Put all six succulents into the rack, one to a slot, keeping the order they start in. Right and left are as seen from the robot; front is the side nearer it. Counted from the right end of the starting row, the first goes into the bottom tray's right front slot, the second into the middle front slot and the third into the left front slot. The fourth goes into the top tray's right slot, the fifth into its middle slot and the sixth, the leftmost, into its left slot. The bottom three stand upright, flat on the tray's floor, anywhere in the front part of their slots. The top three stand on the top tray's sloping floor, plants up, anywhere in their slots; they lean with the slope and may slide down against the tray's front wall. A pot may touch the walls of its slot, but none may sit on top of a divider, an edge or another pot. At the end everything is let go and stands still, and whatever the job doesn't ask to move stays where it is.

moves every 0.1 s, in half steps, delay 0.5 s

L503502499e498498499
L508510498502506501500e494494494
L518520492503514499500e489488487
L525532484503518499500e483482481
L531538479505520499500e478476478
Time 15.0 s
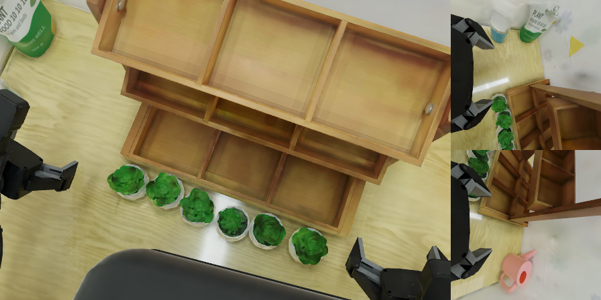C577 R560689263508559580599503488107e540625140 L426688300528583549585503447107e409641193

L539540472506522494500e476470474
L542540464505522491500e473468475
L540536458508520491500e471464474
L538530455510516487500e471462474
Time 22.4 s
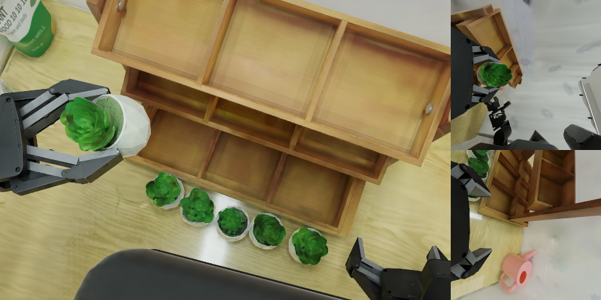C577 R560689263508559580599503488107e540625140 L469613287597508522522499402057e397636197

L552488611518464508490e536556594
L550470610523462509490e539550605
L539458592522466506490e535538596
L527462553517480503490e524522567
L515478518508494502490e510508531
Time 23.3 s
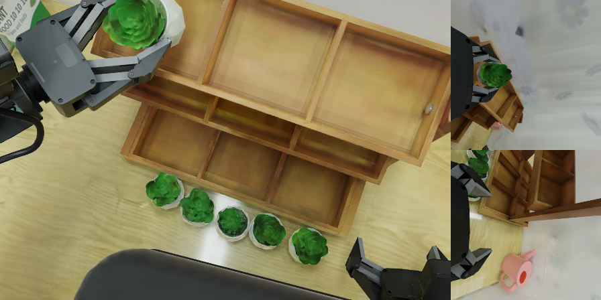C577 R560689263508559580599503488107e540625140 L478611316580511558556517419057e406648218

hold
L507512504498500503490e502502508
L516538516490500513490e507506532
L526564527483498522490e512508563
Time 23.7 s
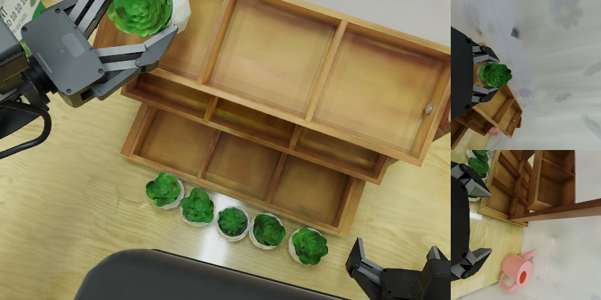C577 R560689263508559580599503488107e540625140 L479609318579511560558519420057e407649222

L528568532481496526490e515506578
L523556527483496525490e516502576
L515532518490496517490e512500555
L510510506497500505490e505500524
L503502502
hold
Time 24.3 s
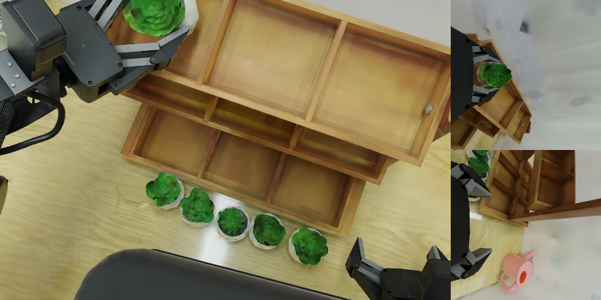C577 R560689263508559580599503488107e540625140 L481619322576525560557519420057e408650229

hold
hold
hold
hold
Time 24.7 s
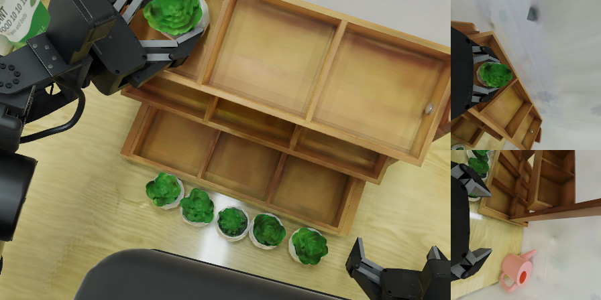C577 R560689263508559580599503488107e540625140 L484625324571536560557519420057e410650238

hold
hold
L500500500500500500519
L500500500500500500519
L500500500500500500515
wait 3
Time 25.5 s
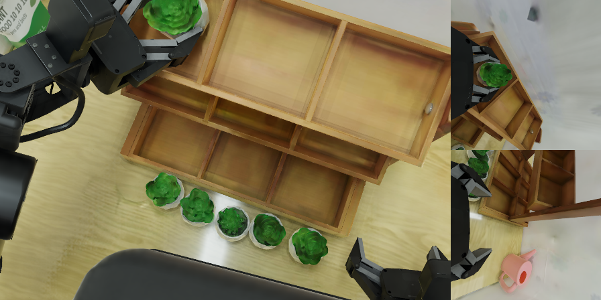C577 R560689263508559580599503488107e540625140 L484625325571536560557519420058e410650238

hold
hold
hold
hold
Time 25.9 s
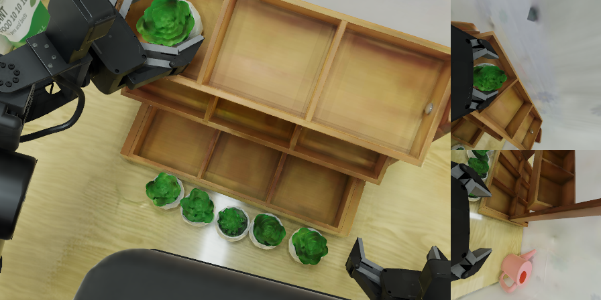C577 R560689263508559580599503488107e540625140 L484625325571536560557519420075e410650238

hold
L502488497502502497500e500500496
L503458488511504485500e499502478
L495420476518506473500e495502456
L483404469521506468500e495502444
L475404472522504469500e495500444
L476436477515500478500e497498457
L484476491507498492500e500500477
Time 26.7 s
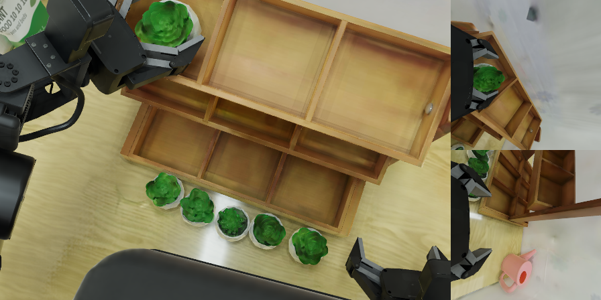C577 R560689263508559580599503488107e540625140 L484623324573533559556519420075e410650237

L497496498
hold
hold
hold
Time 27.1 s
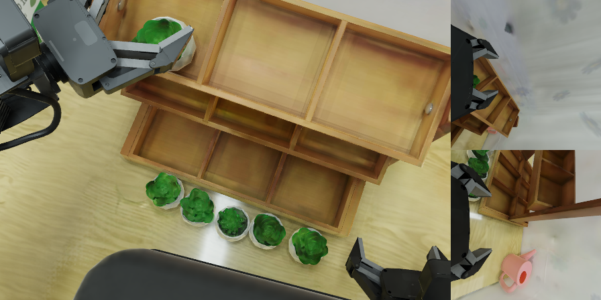C577 R560689263508559580599503488107e540625140 L483604318581509558556519419075e409650229

L503504490498504499500e501500491
L507518467493516496500e496496467
L509532436487530490500e489488436
L500542417484536488500e480478410
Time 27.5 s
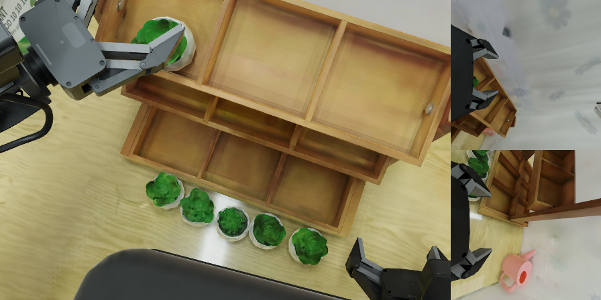C577 R560689263508559580599503488107e540625140 L481603317581506559557520420075e409650226

L486542404483538486500e478468397
L472534401484538484500e479460396
L462526409486532485500e480454406
L462518430491522488500e484458424
L474512457495510493500e491470448
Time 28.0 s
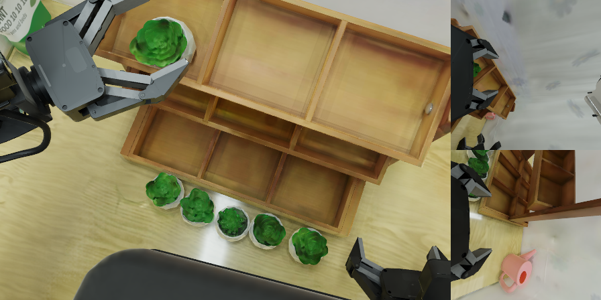C577 R560689263508559580599503488107e540625140 L484606307590504544543514411075e407648218

L487508483e496484475
L495504497
hold
hold
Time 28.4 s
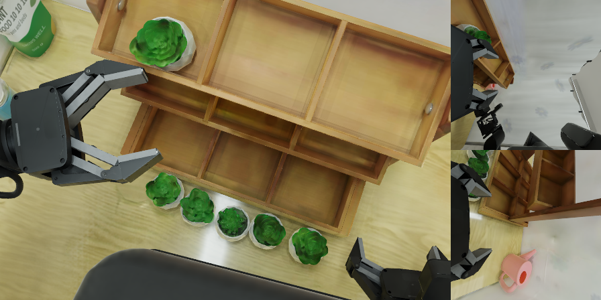C577 R560689263508559580599503488107e540625140 L479610287598495518518503402075e403642201

hold
hold
L498518511496496502500e496498500
L491564539490484510500e491492495
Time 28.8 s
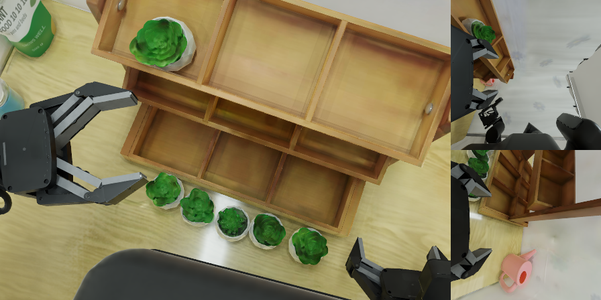C577 R560689263508559580599503488107e540625140 L477611283599494515515500401075e402638195

L483630562482472520500e484484488
L474692561476466530500e476476482
L467740534473466540500e474468478
L464760491476472546500e472464477
L464758447478482547500e472464477
L467724417481492545500e476468482
L473672411486500536500e480472486
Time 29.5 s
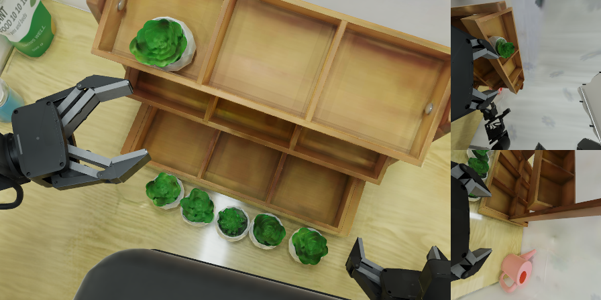C577 R560689263508559580599503488107e540625140 L473629294595506531532496405075e400636193

L484600431491502520500e486482492
L494540466495502509500e493492496
L502508489
hold
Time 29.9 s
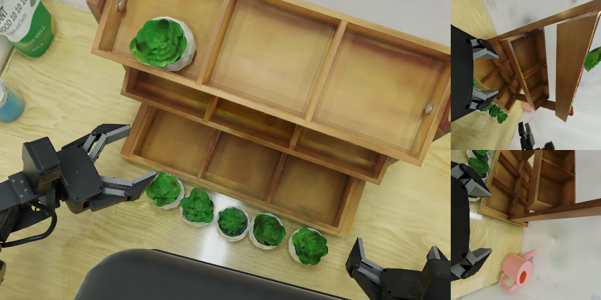C577 R560689263508559580599503488107e540625140 L465679292579540546551498414075e395630189

hold
hold
L504512500
L508522502
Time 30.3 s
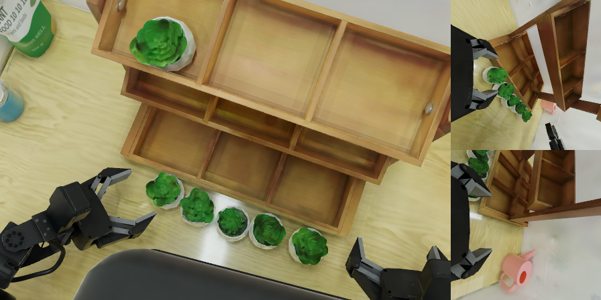C577 R560689263508559580599503488107e540625140 L462697282573553544551500414075e393627188

L509530505500498500500
L509526505
L510524503
L509526505501498498500
L510528506501496498500
L510530506e499514518
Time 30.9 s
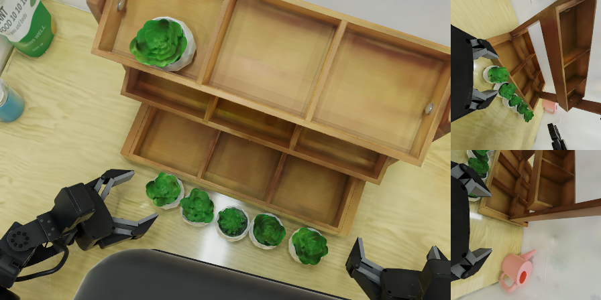C577 R560689263508559580599503488107e540625140 L463700282573553543551500414075e394628189

L511526504e495512520
L513524505
L516524509500498500500
L516522512
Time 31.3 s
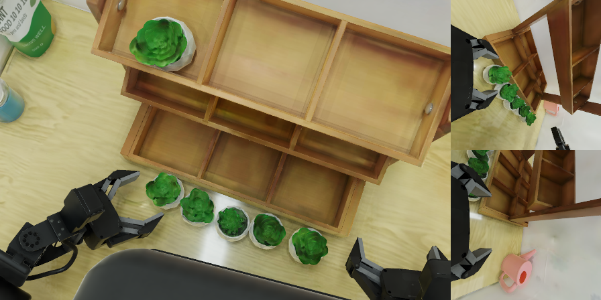C577 R560689263508559580599503488107e540625140 L464706283573553544552500415075e396631191

L512514507
L513510510
L518514513e500512521
L516510509e495508520
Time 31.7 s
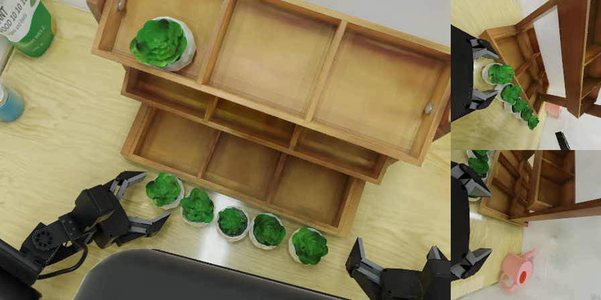C577 R560689263508559580599503488107e540625140 L466710283572553545553500415075e396633193

L507504504500502500470
L500502500500500500470
L500502500498500499478
L498502499497500501489
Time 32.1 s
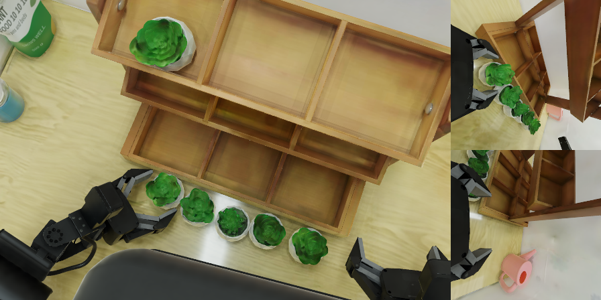C577 R560689263508559580599503488107e540625140 L468714285572553546554500416075e398636195

L498502499499500502490
L500500500500500500490
hold
L498488499
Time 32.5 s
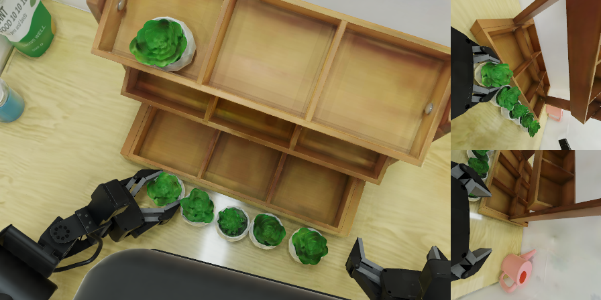C577 R560689263508559580599503488107e540625140 L471715286572552546554500416057e398637198

L497478498
L497470498
L496468500
L494468499
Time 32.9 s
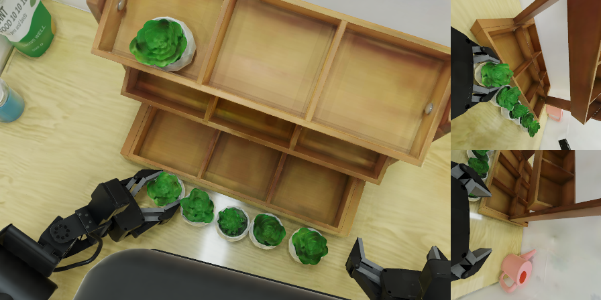C577 R560689263508559580599503488107e540625140 L471715286572552546554500416056e398637198

L494466499
L495466497
L493466496
L493468496
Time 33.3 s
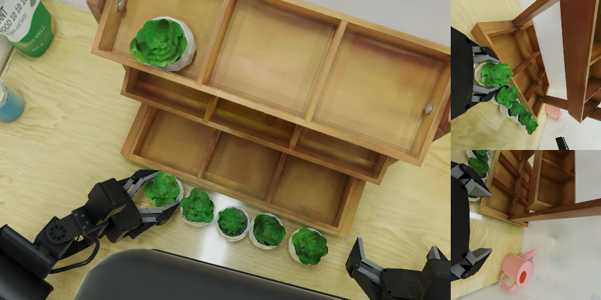C577 R560689263508559580599503488107e540625140 L470711286572553545554499416056e396635196

L492474498
L496484500
L499494502
L502496501
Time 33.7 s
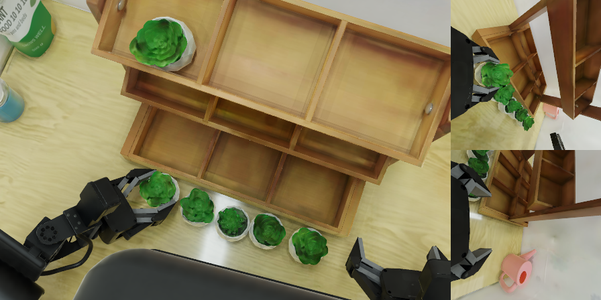C577 R560689263508559580599503488107e540625140 L469705285572553545554499416056e394632194

L502496501
L502496501
L501496503
L502496501
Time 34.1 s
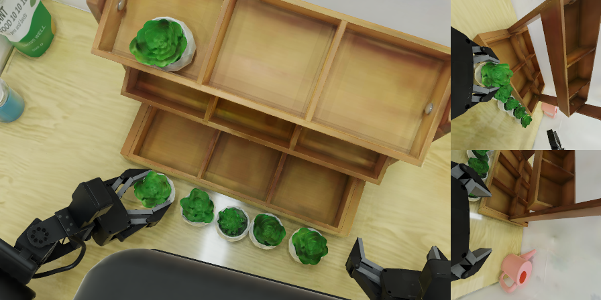C577 R560689263508559580599503488107e540625140 L467702284572553545554499416056e393630193

L502496501
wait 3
L509488505501500498490e502502501
L537454517503504490490e506508506
L573406526507508481490e510516510
L602358531510512471490e516524516
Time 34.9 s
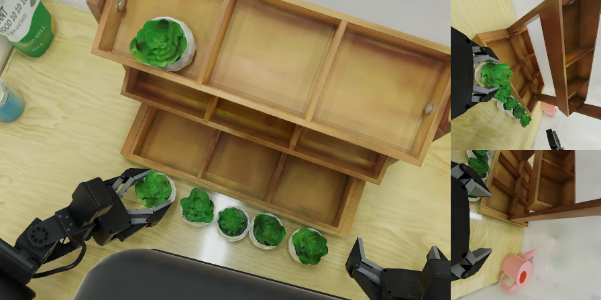C577 R560689263508559580599503488107e540625140 L468701284572552545554500416056e393630193

L618318524514516464490e520528521
L619290511517520462490e523530525
L609276487517526462490e523532527
L592276465517528462490e523530527
L569292448517528466490e522526526
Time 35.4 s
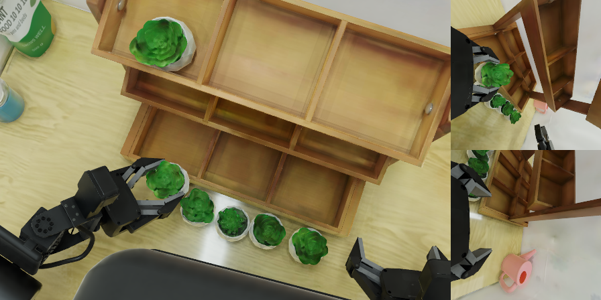C577 R560689263508559580599503488107e540625140 L474693287576548544551498414056e393631193

L549324438518526473490e519522523
L530364444515520478490e515516518
L517418463508512486490e510510510
L506468485503504495490e504504505
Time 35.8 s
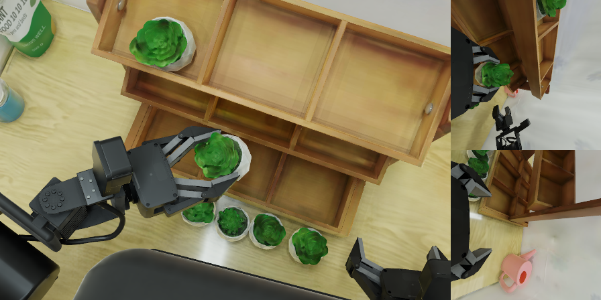C577 R560689263508559580599503488107e540625140 L499648287593519533534494406056e398637199

L502492497
hold
hold
hold
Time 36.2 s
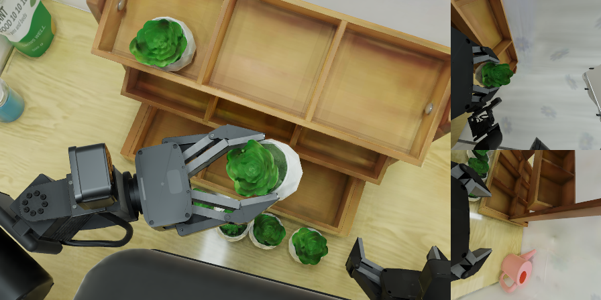C577 R560689263508559580599503488107e540625140 L508617276598500518518499402056e401641203

L504498514502496501490e504506514
L510496550508484507490e512522546
L515488594515470511490e522536586
L514474619521460512490e531540615
L507462624524458514490e534532626
L500456604524464511490e531520615
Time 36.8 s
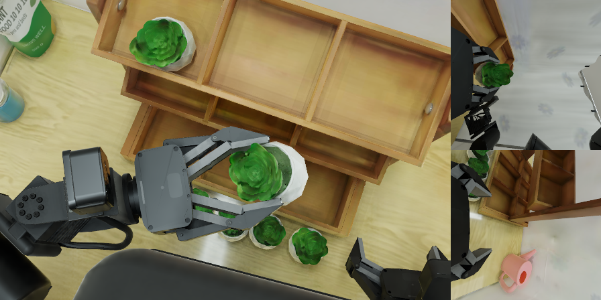C577 R560689263508559580599503488107e540625140 L508614275598499518518499402056e402642205

L496460567518476506490e520508578
L500480528508490502490e509502537
L501494505
hold
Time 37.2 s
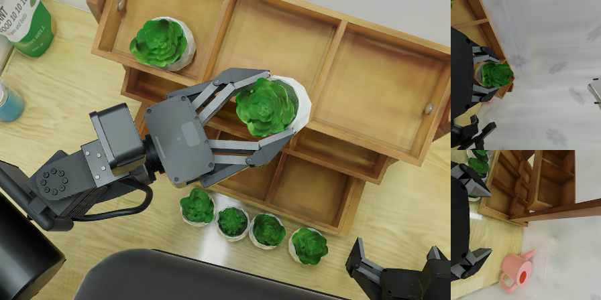C577 R560689263508559580599503488107e540625140 L510612295591504542541510409056e406648219

hold
hold
L503512506500500504490
L507522511495498509490
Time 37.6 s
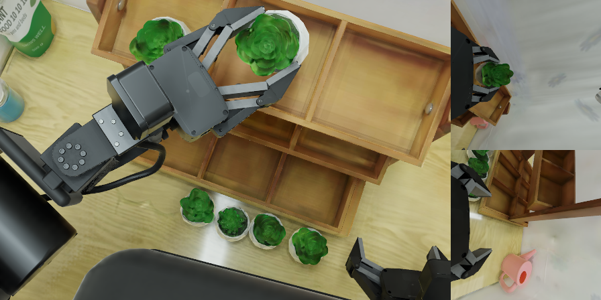C577 R560689263508559580599503488107e540625140 L510607307583503555553520418056e409650233

L508528514494498510490
L506512510
L506514510497498505490
L507522511495498509490
L508524514495498509490
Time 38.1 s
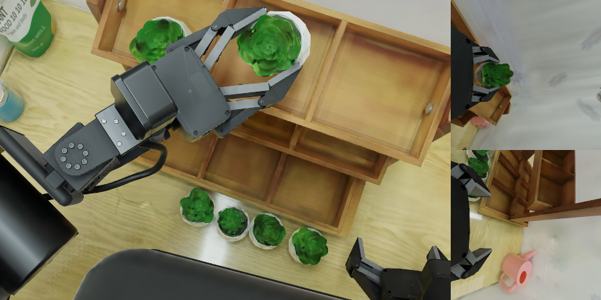C577 R560689263508559580599503488107e540625140 L510608307583506555553520418056e409650234

L506516513497498505490
L507518511497498505490
L507522511495498509490
L508526514493496508490e506496529
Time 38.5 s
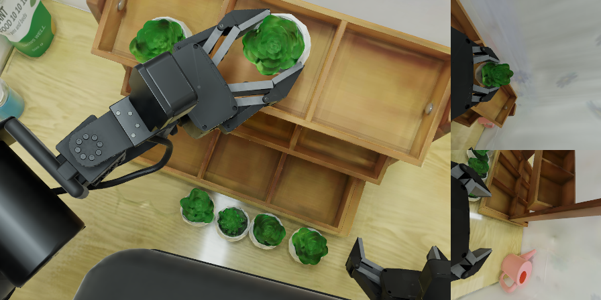C577 R560689263508559580599503488107e540625140 L511613309582512556553521418056e411650237

L507514511497498505490
L506520510498498508490
L506524513495498509490
L508524514493498508490
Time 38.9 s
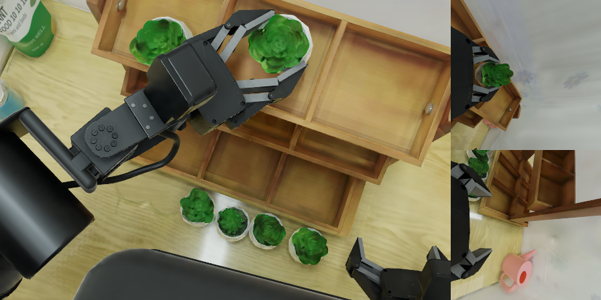C577 R560689263508559580599503488107e540625140 L513617311581518556552521417056e412650241

L507510508498500503520
L503502502500500500520
L502502501500500500515
hold
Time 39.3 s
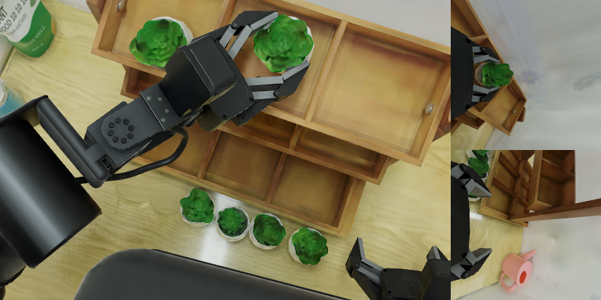C577 R560689263508559580599503488107e540625140 L514622313579524557553521418056e414650245

hold
hold
hold
L498490496502500497500
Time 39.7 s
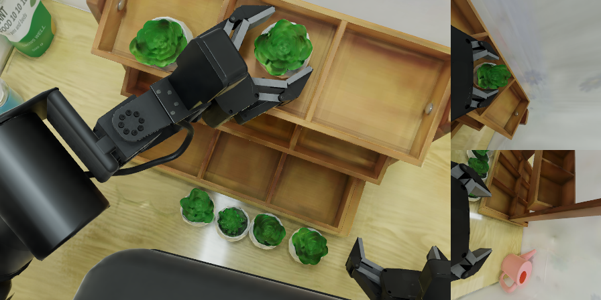C577 R560689263508559580599503488107e540625140 L515623314578527557553521418072e415650247

L495478493504502493500
L493472489505502491500
L493476492505502491500
L494476490505502491500
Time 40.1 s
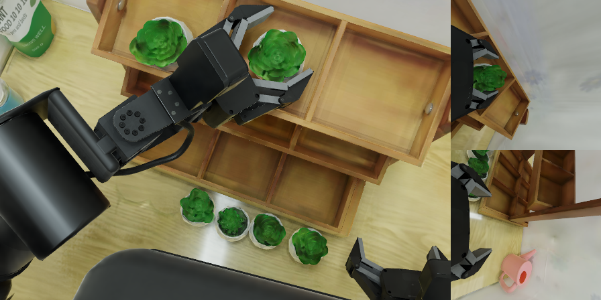C577 R560689263508559580599503488107e540625140 L515623314578527557553521418074e415650247

L493476492505502491500
L493472489507502492500
L493472489507502492500
L495480493504502493500
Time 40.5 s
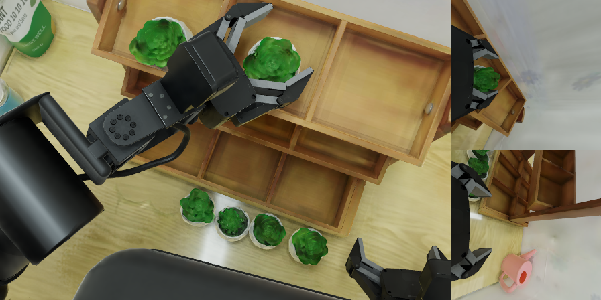C577 R560689263508559580599503488107e540625140 L514619313580522556553521418074e414650245

L495482493504502493500
L494476490505502491500e481494493
L493472489505502491500e479494492
L491482495506500494500
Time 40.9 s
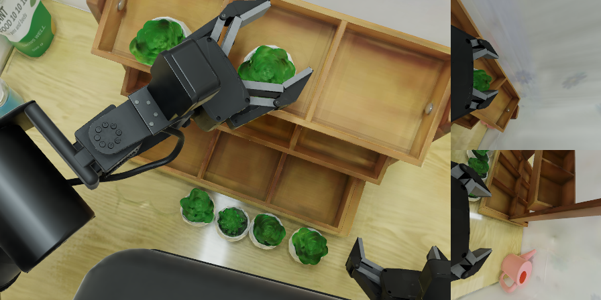C577 R560689263508559580599503488107e540625140 L513614311582514556553521418074e412650242

L497492498
hold
hold
hold
